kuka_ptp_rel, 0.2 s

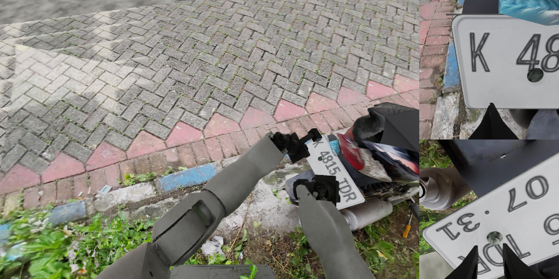R joints 15 -14 7 105 128 -29 85, 406 -396 660, 21 -77 -61, 91 -8 41, 24. L joints 30 -7 -51 -54 -1 21 32, 575 -330 654, 21 -77 -61, -97 -25 -2, 0. Torso joints -374. Base. Camera 162 61 1390, 54 0 -84, 0 -100 0

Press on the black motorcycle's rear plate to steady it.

R: PTP_REL {A1 -0.10, A2 0.00, A3 -0.03, A4 -0.14, A5 -0.22, A6 0.00, A7 -0.19}
R: GRIP(23.9)
L: PTP_REL {A1 0.08, A2 -0.05, A3 0.00, A4 0.68, A5 0.00, A6 -0.46, A7 -0.08}
